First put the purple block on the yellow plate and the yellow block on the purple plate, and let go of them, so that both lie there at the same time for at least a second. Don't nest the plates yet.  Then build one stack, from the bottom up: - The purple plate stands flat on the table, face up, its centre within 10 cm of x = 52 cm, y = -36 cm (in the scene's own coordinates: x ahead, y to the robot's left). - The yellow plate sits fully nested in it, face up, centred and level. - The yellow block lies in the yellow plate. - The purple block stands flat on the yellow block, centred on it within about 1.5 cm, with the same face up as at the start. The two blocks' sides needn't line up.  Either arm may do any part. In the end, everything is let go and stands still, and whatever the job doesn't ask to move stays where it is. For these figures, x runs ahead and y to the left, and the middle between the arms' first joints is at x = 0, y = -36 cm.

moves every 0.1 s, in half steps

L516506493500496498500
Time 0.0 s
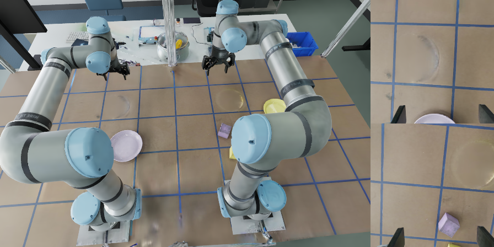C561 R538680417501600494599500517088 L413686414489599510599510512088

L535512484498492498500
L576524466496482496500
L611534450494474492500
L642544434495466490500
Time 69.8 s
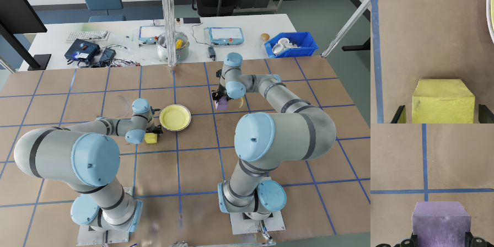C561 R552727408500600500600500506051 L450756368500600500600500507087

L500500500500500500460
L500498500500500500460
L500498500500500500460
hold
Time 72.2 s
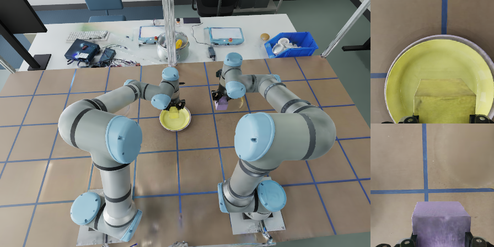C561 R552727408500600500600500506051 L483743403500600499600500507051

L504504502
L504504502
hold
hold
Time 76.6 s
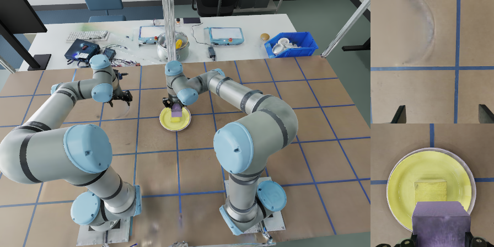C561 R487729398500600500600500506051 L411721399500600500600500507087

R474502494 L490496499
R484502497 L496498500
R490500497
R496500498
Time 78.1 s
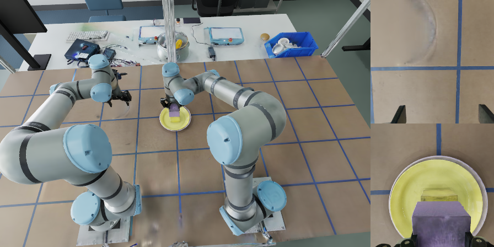C561 R484736403500600500600500506051 L410720399500600500600500507087

R502522506
R502516502
R502512502
R502508500
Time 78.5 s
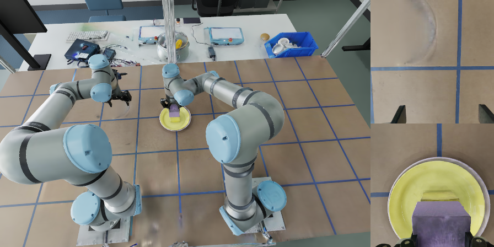C561 R484738403500600500600500506051 L410720399500600500600500507087

R502506500
R502504500
R504504500
R502504500
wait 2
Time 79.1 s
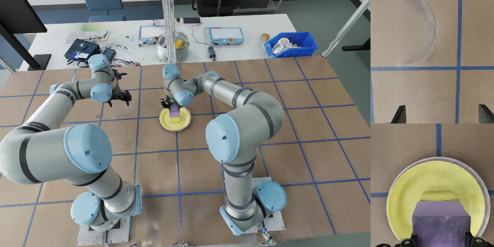C561 R484738403500600500600500506051 L410720399500600500600500507087

hold
R500498500500500500537
R500498500500500500537
R500476500500500500537
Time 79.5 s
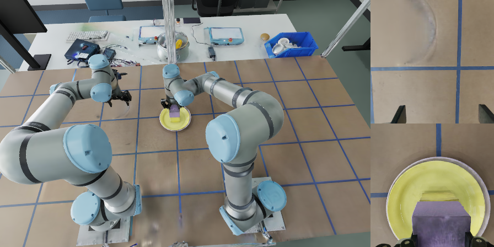C561 R484739403500600500600500506054 L410720399500600500600500507087

R500454500500500500537
R500406500500500500530
R498364502502500500515
R498358502
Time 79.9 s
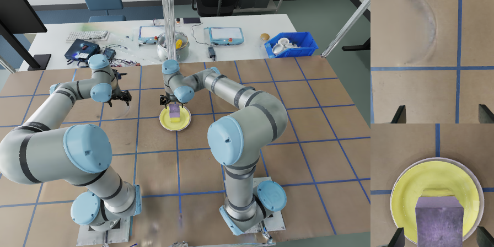C561 R484730403501600500600500506087 L410720399500600500600500507087

R498364502
R498392500
R498418500
R498444500
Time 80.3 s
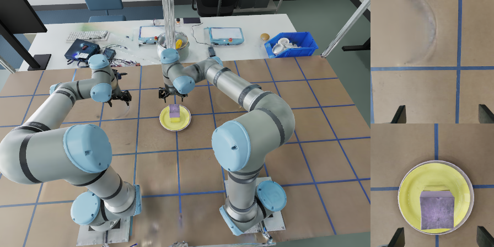C561 R484717403501600500600499506087 L410720399500600500600500507087

R498460500
R498474500
R498482500
R498488500
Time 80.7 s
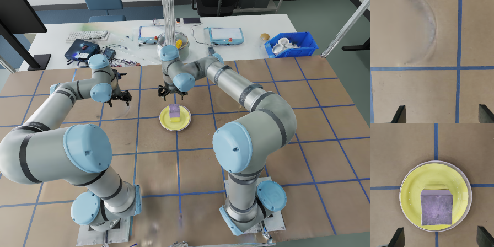C561 R484714403501600500600499506087 L410720399500600500600500507087

R498490500
R498492500
R498496500
hold
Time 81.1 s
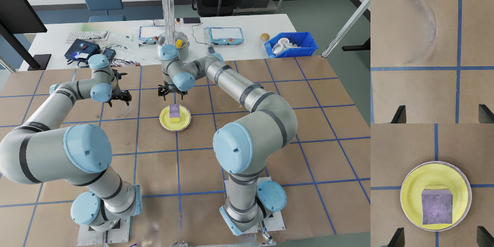C561 R484713403500600500600500506087 L410720399500600500600500507087

hold
hold
hold
hold
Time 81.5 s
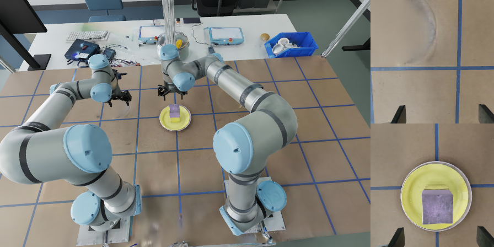C561 R484713403500600500600500506087 L410720399500600500600500507087

hold
hold
hold
hold
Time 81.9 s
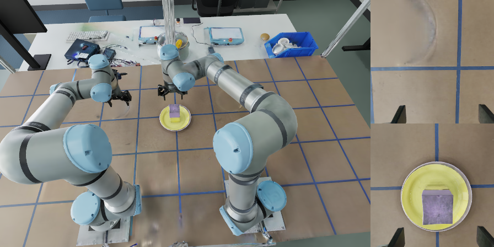C561 R484713403500600501600500506087 L410720399500600500600500507087

hold
hold
hold
hold
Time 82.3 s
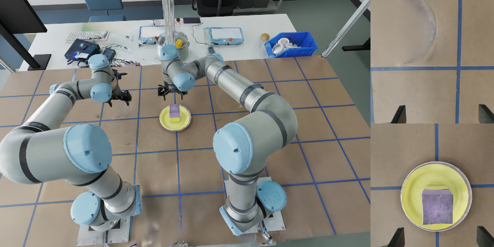C561 R484713403500600500600500506087 L410720399500600500600500507087

done
